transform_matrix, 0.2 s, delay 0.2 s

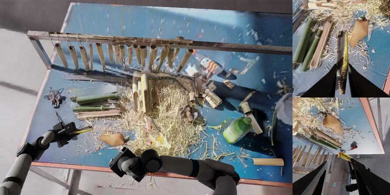R 326 143 207, 54 40 -74, -73 66 -19, 50. L 453 358 148, 41 -58 -70, -90 -35 -24, 21. Camera 42 20 1220, 49 0 -87, 1 -100 0
right matrix: -0.412 -0.731 0.544 0.326 -0.643 0.656 0.395 0.143 -0.645 -0.187 -0.740 0.207; gripper: 0.050
left matrix: 0.104 -0.904 0.414 0.453 -0.732 -0.351 -0.583 0.358 0.673 -0.243 -0.699 0.148; gripper: 0.021

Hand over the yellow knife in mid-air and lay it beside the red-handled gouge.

right matrix: -0.419 -0.728 0.542 0.326 -0.648 0.658 0.383 0.141 -0.636 -0.191 -0.748 0.203
left matrix: 0.320 -0.746 0.584 0.472 -0.615 -0.633 -0.471 0.406 0.721 -0.208 -0.661 0.136; gripper: 0.000
